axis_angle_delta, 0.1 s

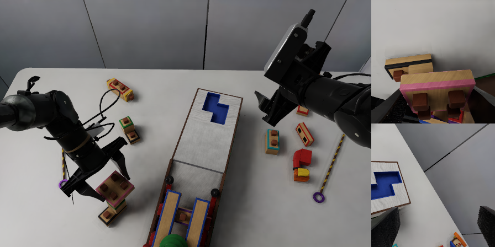R 362 -166 278, 82 27 -51, 56 -53 64, 82. L 212 177 73, -31 -38 -87, 78 -62 0, 63. Camera -35 5 665, 58 1 -81, 1 -100 0

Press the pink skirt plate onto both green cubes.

right gripper: 8.1
left position: 0.0 -0.2 -0.2; rotation: -0.94 -0.09 0.32 0.4; gripper: 5.0
